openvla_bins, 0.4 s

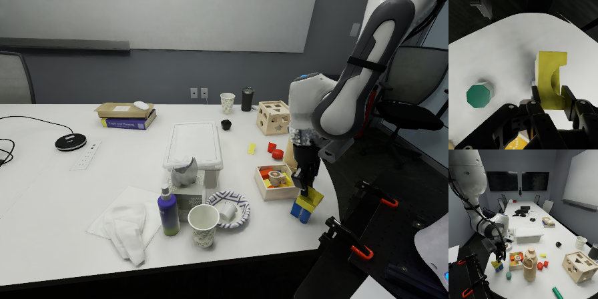R 261 128 686, 15 91 39, -71 38 -59, 29. Camera 605, 4 -82 -57

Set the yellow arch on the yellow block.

127 129 129 128 127 128 0
